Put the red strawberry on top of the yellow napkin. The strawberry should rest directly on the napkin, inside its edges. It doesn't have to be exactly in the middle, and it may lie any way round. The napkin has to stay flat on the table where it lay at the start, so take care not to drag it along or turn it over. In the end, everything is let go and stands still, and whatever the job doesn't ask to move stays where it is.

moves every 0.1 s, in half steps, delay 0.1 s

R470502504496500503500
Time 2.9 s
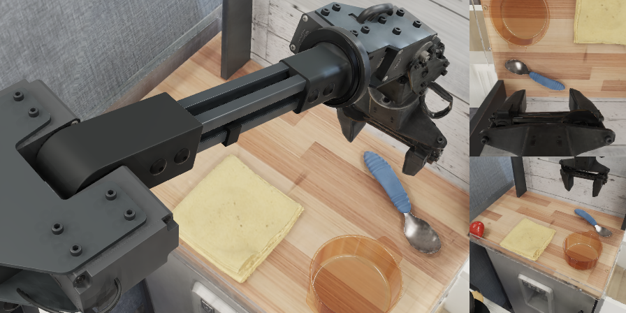C555 R536619336514598516423501563051

R447500508494502503500
R429504514494498503500
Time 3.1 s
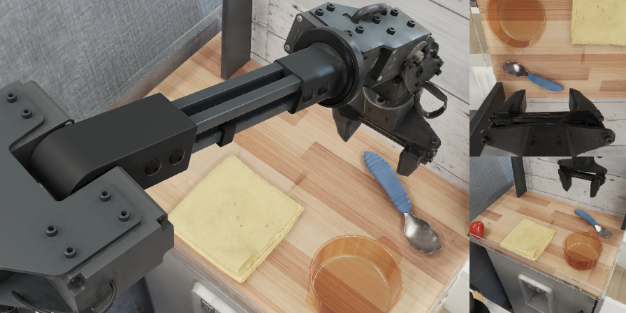C555 R534619337513598516424500565051

R425506515494496503500
R427506514494498503500
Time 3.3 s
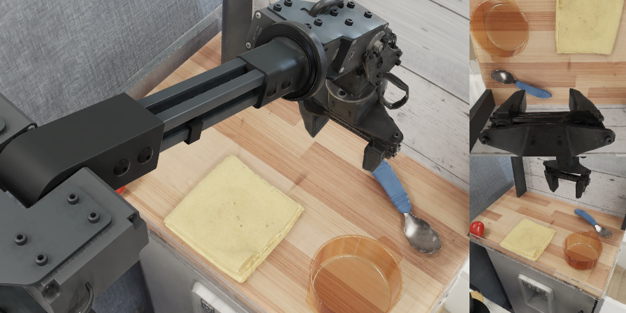C555 R526620338512598514424500565051

R429508514496498503500
R427510514496496503500
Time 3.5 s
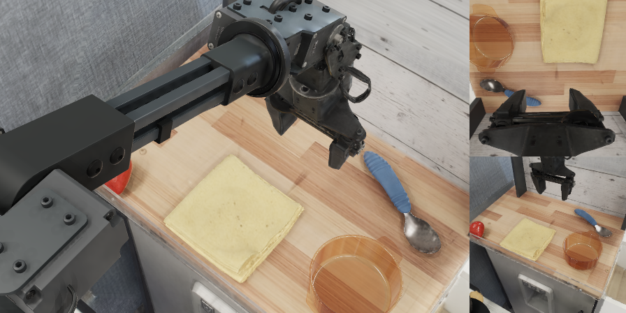C555 R519621339510599513424499565051

R429510512494496503500
R429510514494496503500
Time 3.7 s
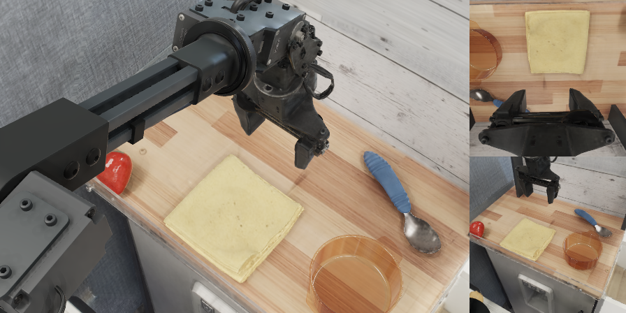C555 R511622340508599511424499565051

R427514514494496501500
R429516512494496501500
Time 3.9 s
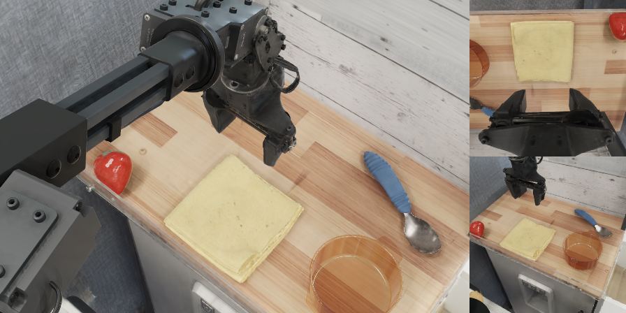C555 R504623342507599509424499565051

R427516512494496503500
R427516514
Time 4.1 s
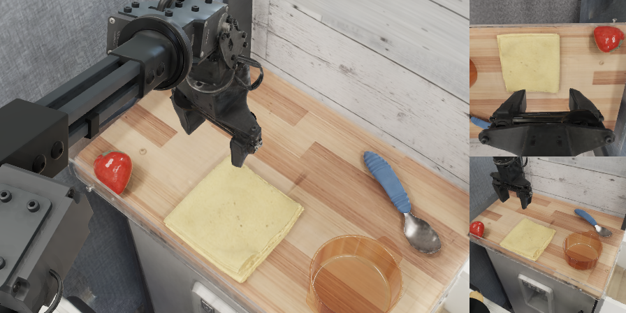C555 R495625343505600507424499565051

R429518514496496503500
R429522514494496503500
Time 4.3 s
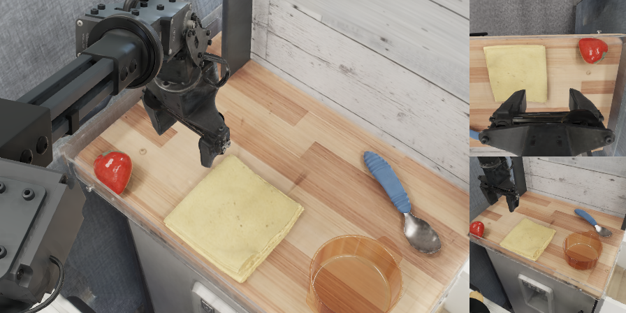C555 R490626343504600506424499565051

R436522515496498503500
R443522511
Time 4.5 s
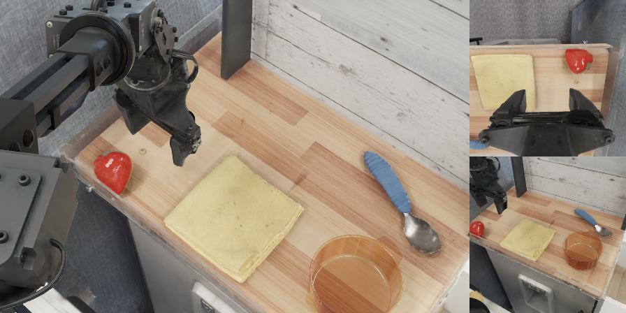C555 R483628344503600504424500565051

R453520509496498503500
R475512509
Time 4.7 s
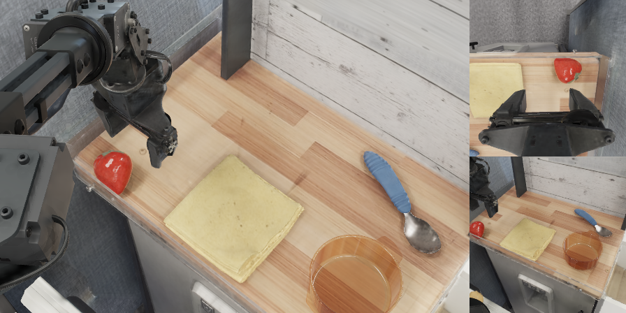C555 R478630345503600503423500564051

R483514507
R483516507498502502500
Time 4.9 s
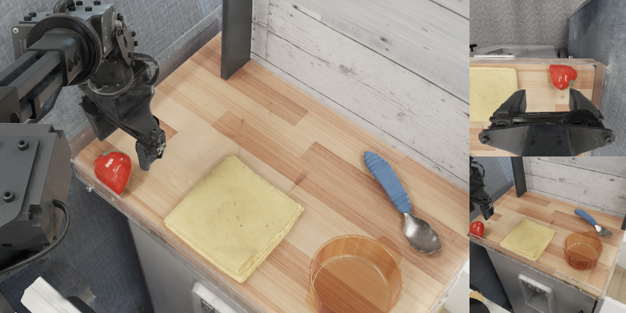C555 R476631345503600502423501564051

R479516508
R483514507
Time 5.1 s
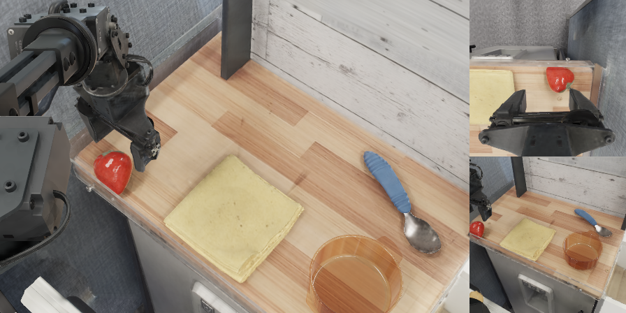C555 R474633345503600501423502563051

R485512509
R485512507501502504500
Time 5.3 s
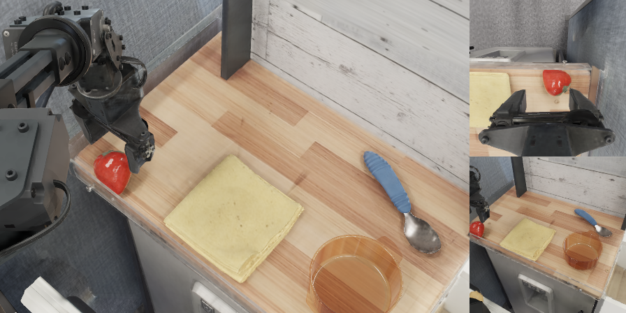C555 R473633346503600501422502563051

R485512507
R485512507498502502500
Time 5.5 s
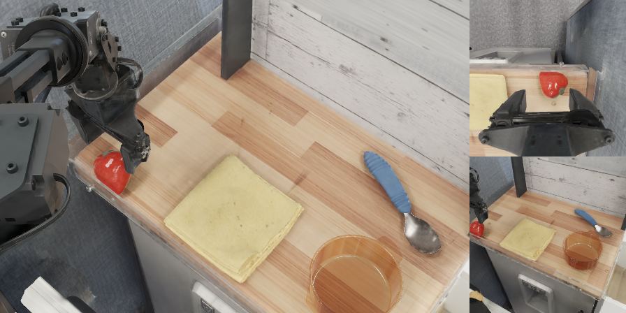C555 R472634346502600501422501563051

R491510506
R495506505
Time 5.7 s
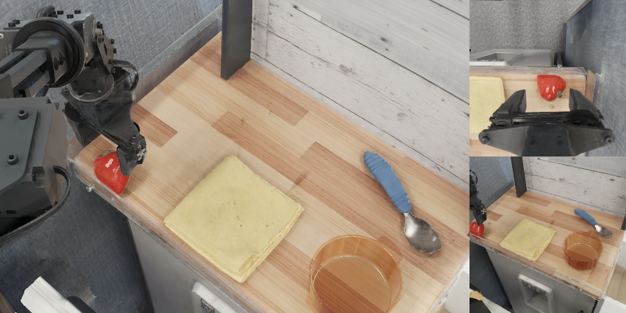C555 R471635346502600499422502563051

R497502507
R497502507
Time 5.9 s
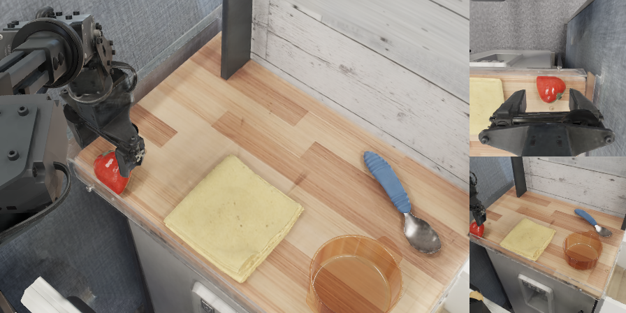C555 R471635346502600499422502563051

R497502507
R497502507
R499502504
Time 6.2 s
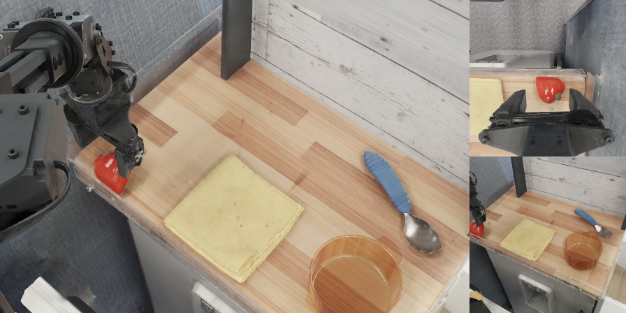C555 R470636346501600499423501563051

hold
hold
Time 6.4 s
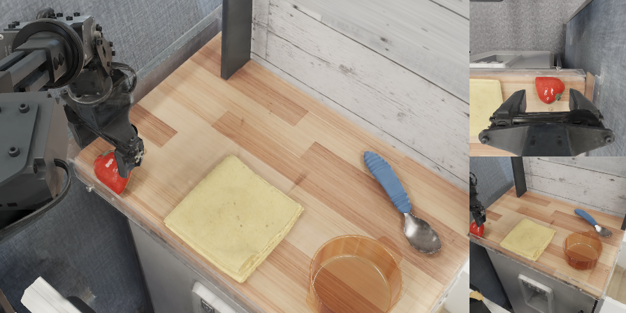C555 R470636346501600499423501564051

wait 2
R500514502
R501530504
R500536502
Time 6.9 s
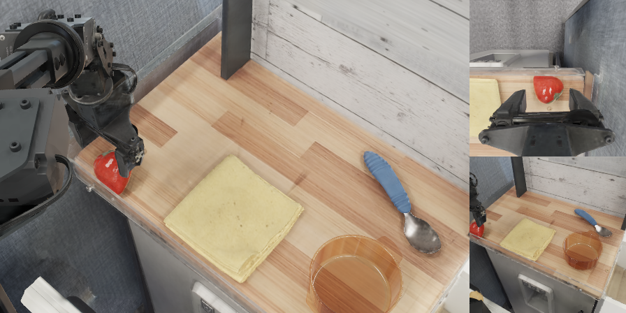C555 R470637347501600501423500564051

R500534500
R499532496
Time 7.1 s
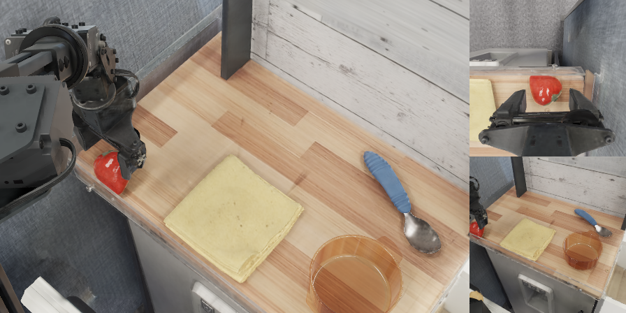C555 R470640348501600501423500564051

R499526496
R499520496
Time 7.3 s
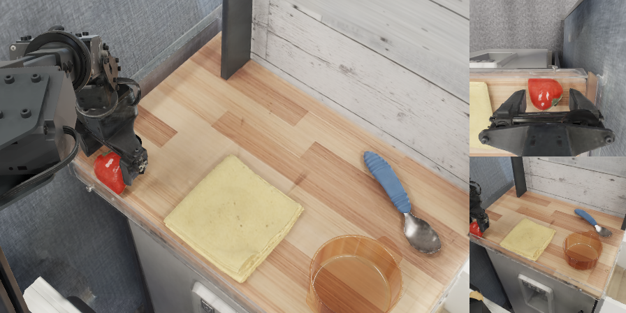C555 R470644348501600501423500564051

R499516496
R499508496498498500460
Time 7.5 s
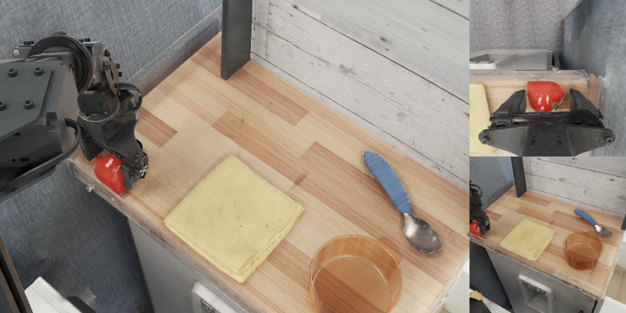C555 R470645348501600501423500564051

R499504496498498500460
R499502496498498500460
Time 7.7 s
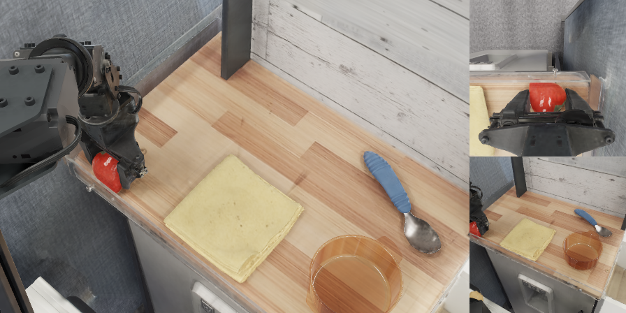C555 R470646348501600501423500564041

R499502496498500500461
R500502498498500500461
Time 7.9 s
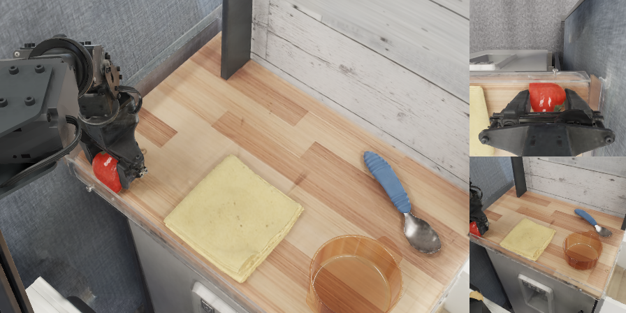C555 R470646348501600501423500564040

hold
R501484496
R503466495
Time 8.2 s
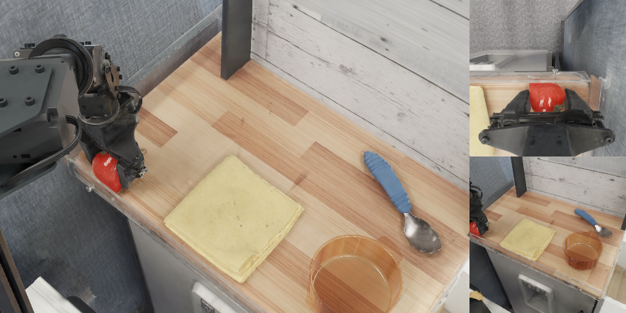C555 R470646348501600501423500564040

R509450496
R513436495
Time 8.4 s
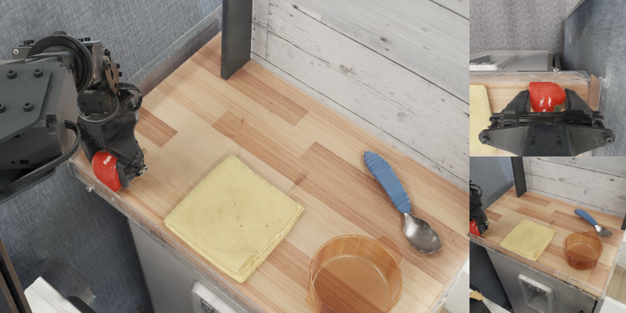C555 R470643347501600500423500564040

R510456498
R507482503
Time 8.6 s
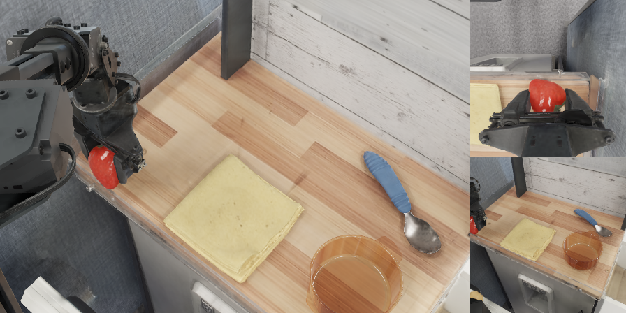C555 R471638346500600498423501564040

R507492503
R507492503
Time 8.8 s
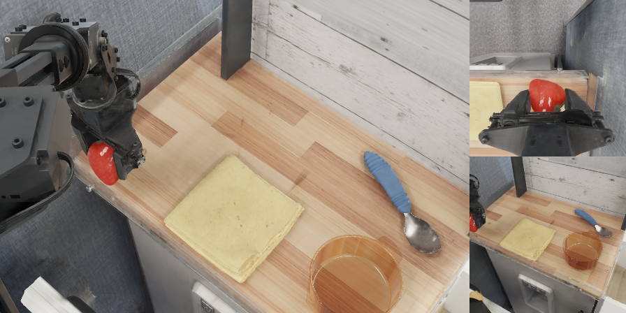C555 R471638346500600498423501564040

R507492503
R506494501
R504496501
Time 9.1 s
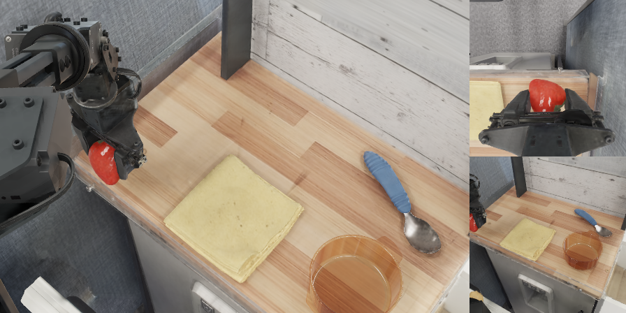C555 R471637346500600498423501564040

R502496502
hold
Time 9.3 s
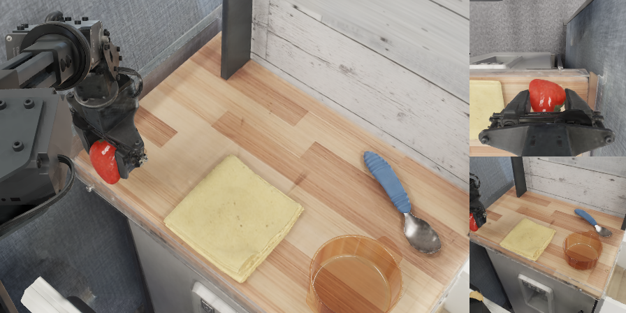C555 R471637346500600498423501564040

hold
hold
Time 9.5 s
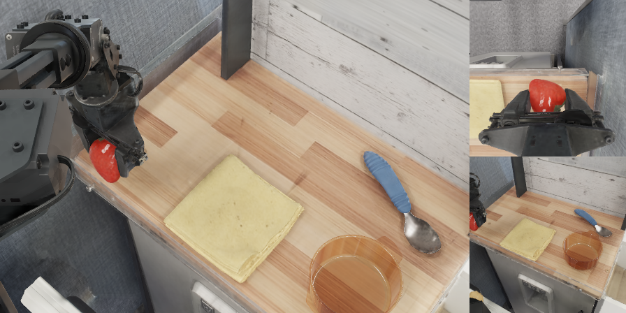C555 R471637346500600499423501564040

hold
R528498488
R557494479
R549494482
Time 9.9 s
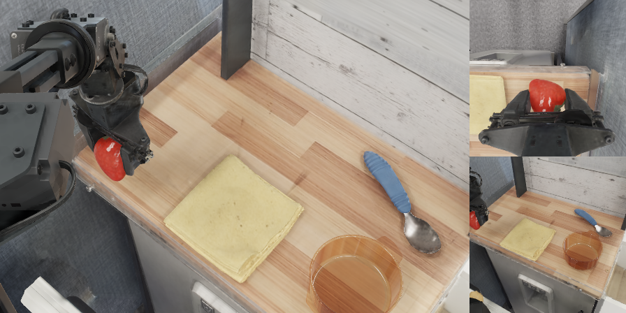C555 R474636346500600500422500563040

R551500478
R560504472
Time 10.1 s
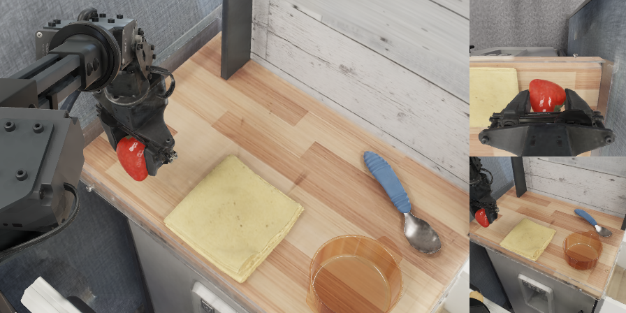C555 R479635345500600501423500563040

R571504468
R553502477
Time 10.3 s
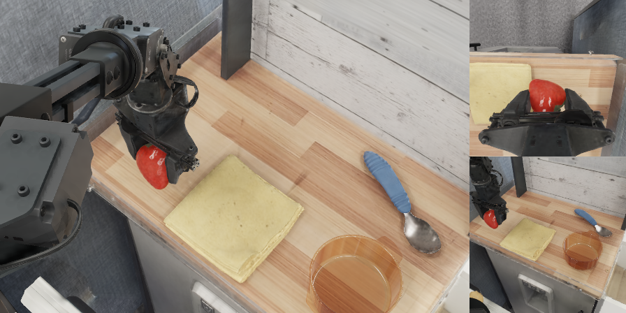C555 R485635342500600500422500562040

R549510478
R551516478
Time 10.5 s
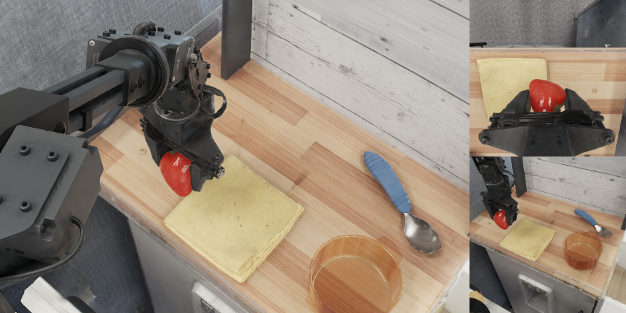C555 R491635340500600500422500563040

R550516476
R543516481
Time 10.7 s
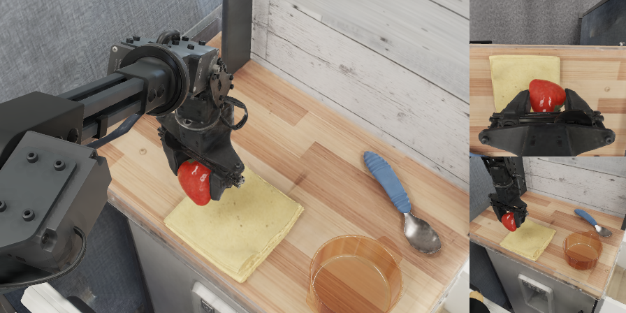C555 R497635338500600500423500563040

R530514486
R517520491
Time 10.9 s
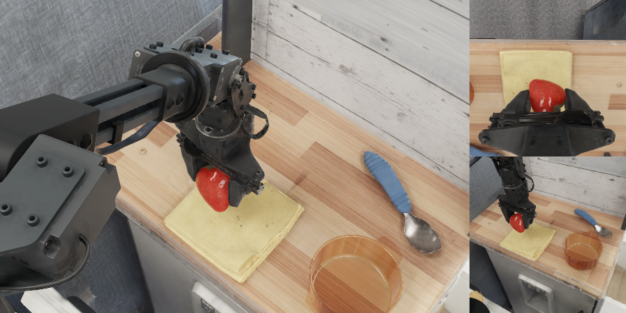C555 R500636336500600500423500564040

R509526494
R507526495
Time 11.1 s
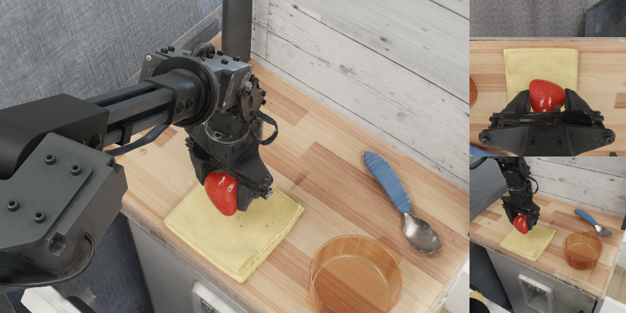C555 R501637336500600500423500564040

R505524493
R505522493
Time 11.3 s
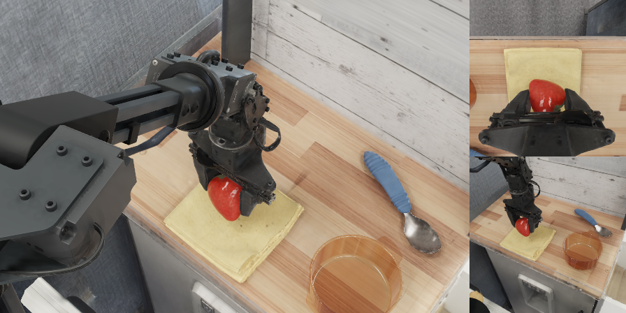C555 R502640336500600500423500564040

R505520495
R505520495
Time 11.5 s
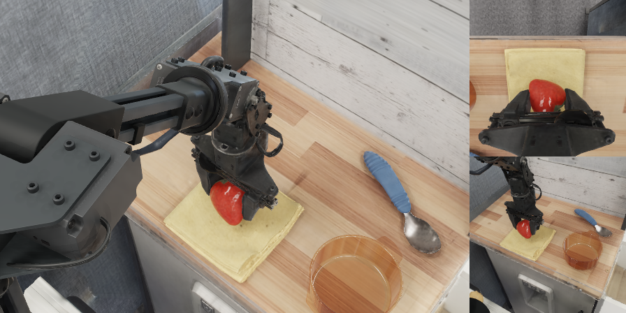C555 R502641336500600500423500564040

R503518495
R501512496
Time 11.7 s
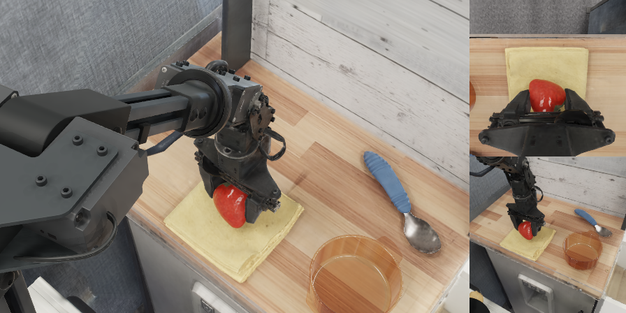C555 R503642335500600500423500564040

R499508496
R498508498
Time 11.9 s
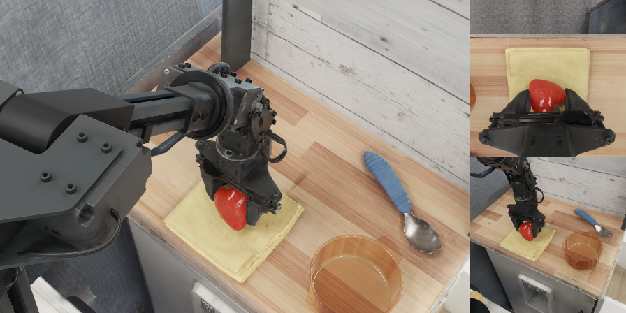C555 R503643335500600500423500564040

R500508498
R499506496
R498504498
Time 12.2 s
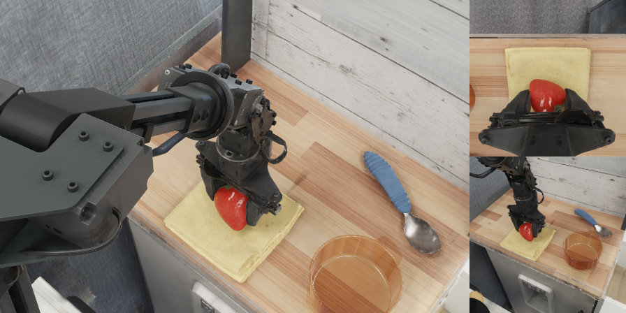C555 R503643335500600500423501564040

hold
hold
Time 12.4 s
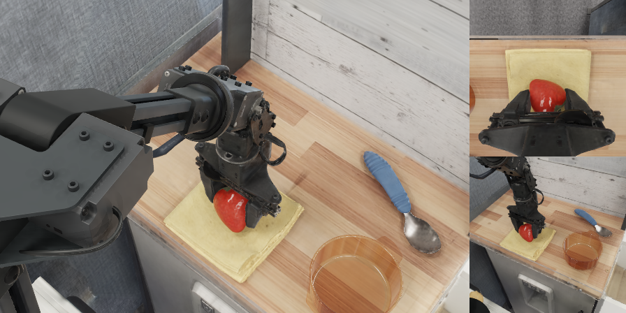C555 R503643335500600499423501564040

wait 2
R500500500500498500514
R500500500500500500513
R500500500500500500510
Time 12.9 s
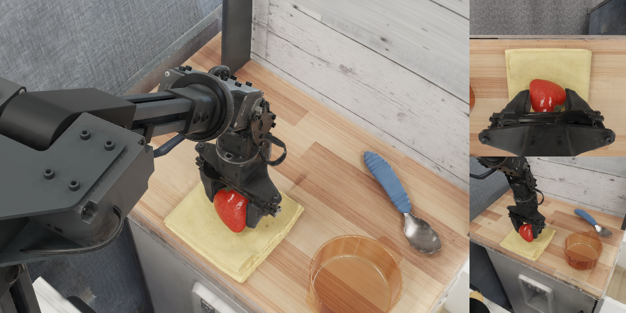C555 R503643335500600500423501564045

hold
hold
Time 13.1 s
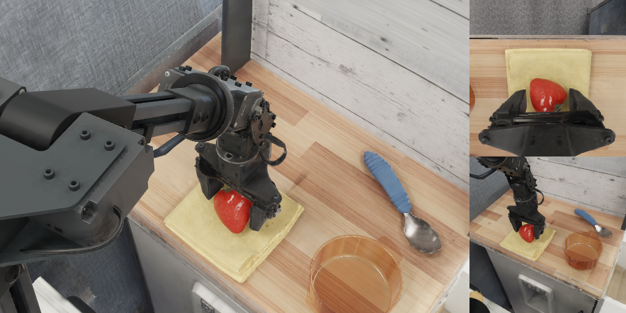C555 R503643335500600500423501564051

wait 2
R500468500
R500434500
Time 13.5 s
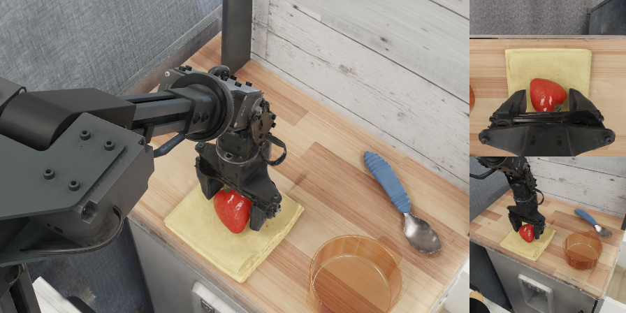C555 R503643335500600499423501564051

R500408500
R503392506506500497500
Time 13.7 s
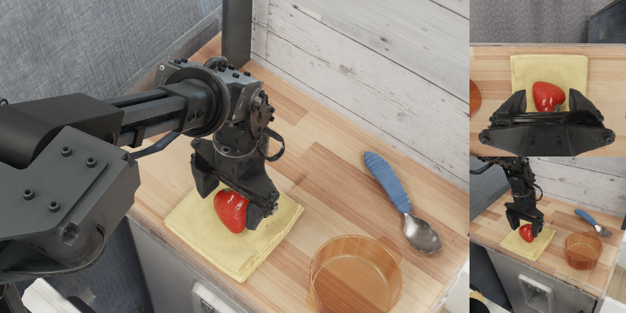C555 R502637333498600497423501564051

R503430506506500497500
R505472503
